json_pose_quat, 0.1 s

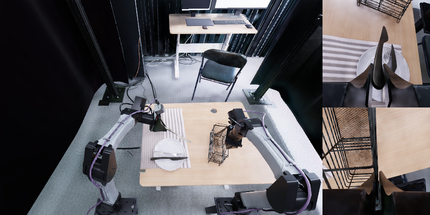R 265 -296 136, 19 -10 -98, -37 -93 2, 4. L 350 51 198, -6 -93 -35, -96 -4 27, 16. Camera -42 60 878, 62 1 -78, 0 -100 -2
{"right": {"position": [0.265, -0.296, 0.136], "rotation": [0.031, 0.977, -0.184, 0.105], "gripper": 0.004}, "left": {"position": [0.350, 0.051, 0.198], "rotation": [0.466, 0.643, -0.512, 0.326], "gripper": 0.016}}

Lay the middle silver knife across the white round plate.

{"right": {"position": [0.292, -0.353, 0.150], "rotation": [0.017, 0.986, -0.113, 0.120], "gripper": 0.000}, "left": {"position": [0.349, 0.065, 0.195], "rotation": [0.459, 0.573, -0.512, 0.445], "gripper": 0.000}}
